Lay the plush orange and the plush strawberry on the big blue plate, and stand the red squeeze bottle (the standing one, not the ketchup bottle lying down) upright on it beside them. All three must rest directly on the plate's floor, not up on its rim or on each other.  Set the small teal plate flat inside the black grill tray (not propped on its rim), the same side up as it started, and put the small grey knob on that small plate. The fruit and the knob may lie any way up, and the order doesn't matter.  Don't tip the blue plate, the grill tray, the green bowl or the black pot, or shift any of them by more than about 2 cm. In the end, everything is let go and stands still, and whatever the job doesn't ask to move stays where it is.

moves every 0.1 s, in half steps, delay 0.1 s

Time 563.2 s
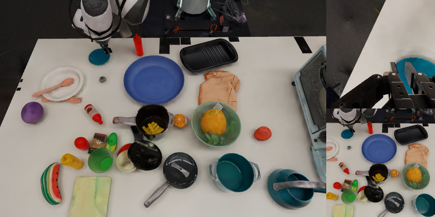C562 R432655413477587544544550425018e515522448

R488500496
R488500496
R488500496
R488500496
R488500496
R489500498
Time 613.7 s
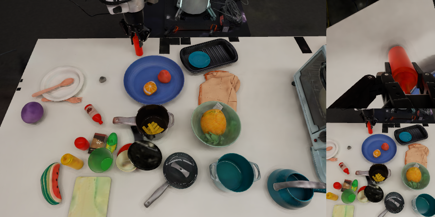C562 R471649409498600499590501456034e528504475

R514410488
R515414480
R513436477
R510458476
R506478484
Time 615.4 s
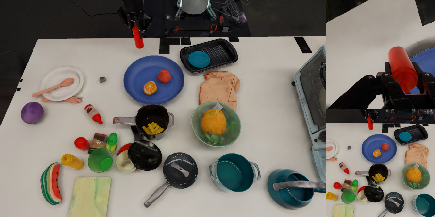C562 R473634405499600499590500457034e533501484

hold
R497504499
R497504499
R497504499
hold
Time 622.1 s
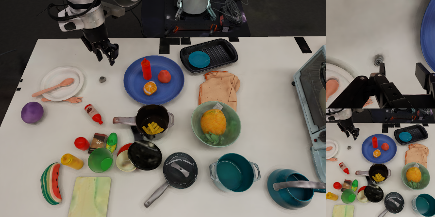C562 R443640374500600498590499456049e515517454

R441564470
R465552473
R482538481504498502500
R492528488
R493516490
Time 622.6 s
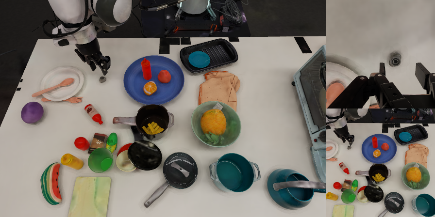C562 R435651373501600499590499456049e508526448

R494508487
R494504487
R493502486
R494502487
R494502487
R494502487
R494502487
R494502487
R492504488
R493504493
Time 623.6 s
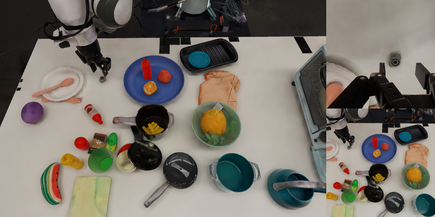C562 R435652372500600499590499457049e508527447

R492506498
R491504501
R492502503
R492500503
R493500504
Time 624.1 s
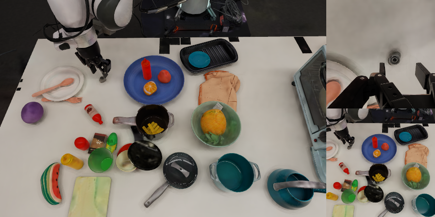C562 R435652371500600499590500457049e508528446

R493500504
R493500504
R495500503
R495502503
R495502503
R497502502
R497500502
R497500502
hold
R498500504
R494518499
R491534494498502501500
R491548494
R494558494
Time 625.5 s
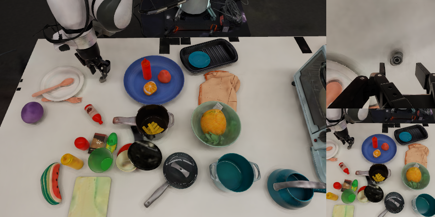C562 R434654371500600499590500457049e507528445

R497552495
R498542494
R501528494499500498500
R502518496
R504508495499500498460
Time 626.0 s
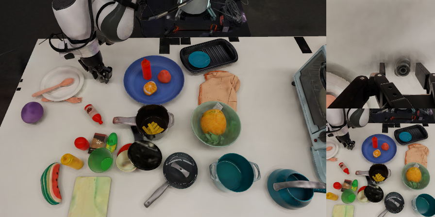C562 R433663371499600501590501457049e505533442

R504504495499500498460
R503500493499500498460
R504500495499500498463
R502500496499500498472
R503500498498502497478
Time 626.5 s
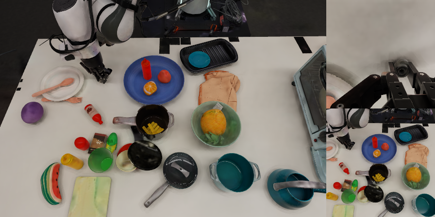C562 R433664371499600501590501457022e505534442

R506482501498502497478
R509466503499502496478
R511436505
R513412508
R512402511
R514404514
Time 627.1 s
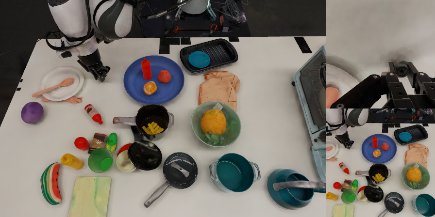C562 R433658370499600500590501457022e506532443

R513426513
R512448511502500499490
R512470514
R513484515
R512490518
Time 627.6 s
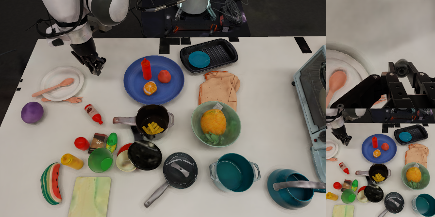C562 R433647369499600498590500457022e508527446

R512490518
R512490518
R511490517
R509490513
R507494510
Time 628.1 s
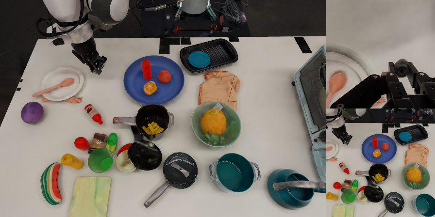C562 R433647370500600500590500457022e509526447

R503496505
hold
hold
R499504498
R499504498
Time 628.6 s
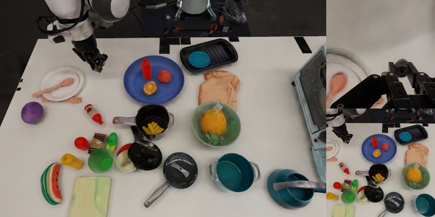C562 R434646371500600500590500457022e509525448

R499504498
R499504498
R498502497
R498502497
R498502497
R498502497
R498502497
R498502497
R498502497
R498502497
R498502497
R496502498
R508482502
R519462507502500499490
R542428513
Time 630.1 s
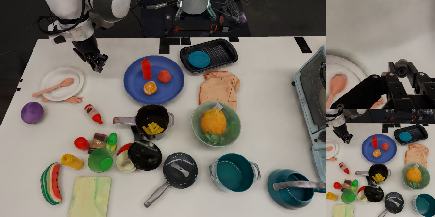C562 R435645371500600500590500457022e510524448

R562400521
R602390533
R631392544
R662422555
R678452561
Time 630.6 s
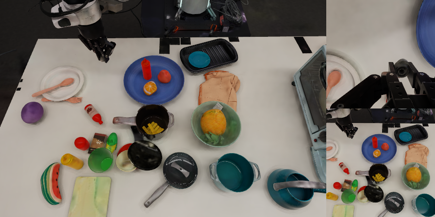C562 R447630372500600501590501457022e518515456

R686478565497500499490
R684494562
R683500560
R683500560
R680498560
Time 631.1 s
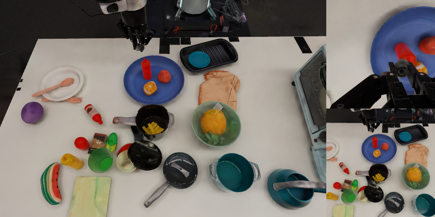C562 R481627381500600502590501457022e531505472

R679496558
R676494557
R673494557
R669504550494500502490
R665512545491500501490
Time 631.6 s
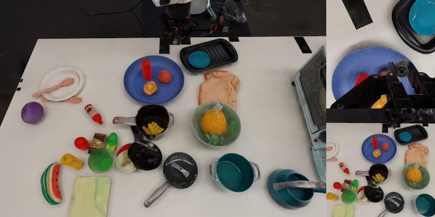C562 R515628389500600502590501457022e540500486

R643554537491502501490
R622592534493502500490
R576624524496502498490
R542642513
R514632500
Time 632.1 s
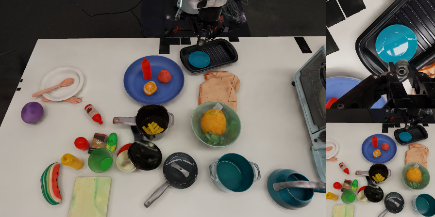C562 R538637396498600499591501458022e544500491

R504620492
R501594487
R497572485
R495550489
R493534493502502499490
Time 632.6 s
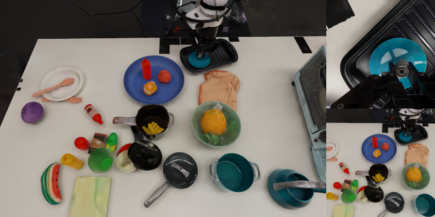C562 R541658398500600499590500457022e542504472

R492520491
R492512488
R493506486
R493506486
R493506486
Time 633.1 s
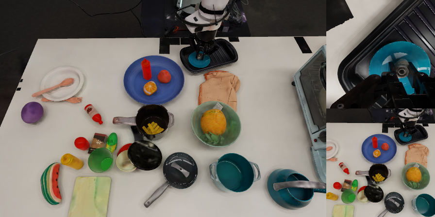C562 R541661399500600501590500457022e542505468

R494506487
R492506488
R492506488
R492506488
R492506488
R492506488
R494506487
R496506491
R499504496
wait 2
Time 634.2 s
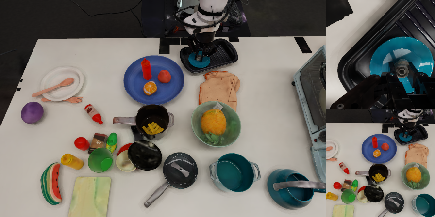C562 R540662398500600500590500456022e541505467

hold
hold
R502498499500498500520
R502498499500498500520
R502498499500500500520
R502498499500500500512
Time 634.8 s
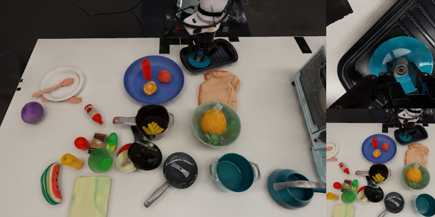C562 R540662397500600500590500456034e541505467

R502480503
R502462506503500501500
R503430508
R501402509
R504392509
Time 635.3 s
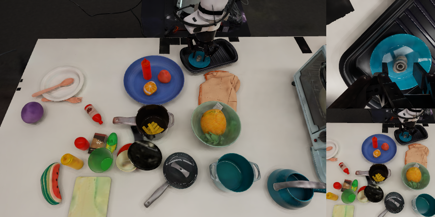C562 R539658397499600501590501456042e542504470

R506396513
R510416518
R511434519
R511454517501496494500
R513466513501496494500
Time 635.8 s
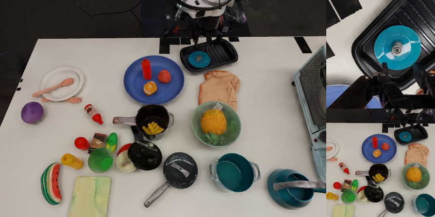C562 R538644396498600500589502455042e544501483

R514478514501496494500
R513484515502496496500
R514488517504496495500
R514490517504496495500
R514490517504496495500
R514490517502498496500
R514490517502498496500
R513490515502498496500
R513490515502498496500
R513490515502498496500
R513490515502498496500
R513490515502498496500
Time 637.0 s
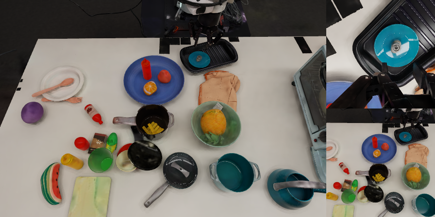C562 R538642395498600499590501456042e544500486

R513490515
R511492512
R507494510
R504498507
R503500505
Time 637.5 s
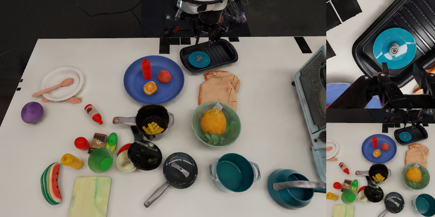C562 R540640397499600500590501456042e544500488

R503500505
R503502505
R503500505
R502500503
R502500503
R502500503
R502500503
R502500503
R502500503
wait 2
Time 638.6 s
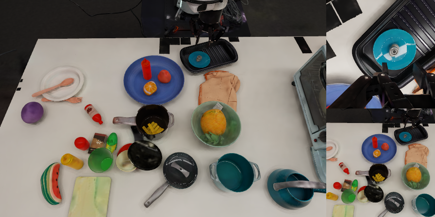C562 R540640397500600500590500456042e544500489

hold
hold
hold
hold
hold
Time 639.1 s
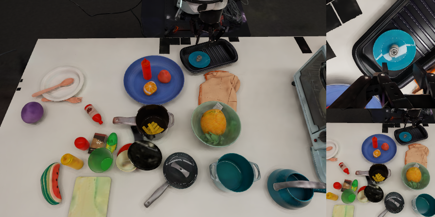C562 R540640397500600500590500456042e544500489

hold
hold
hold
hold
hold
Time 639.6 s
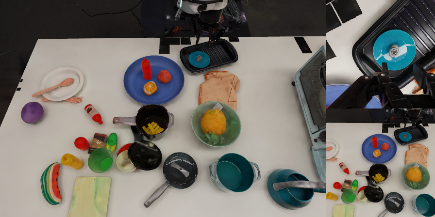C562 R540640397500600500590500456042e544500489

done
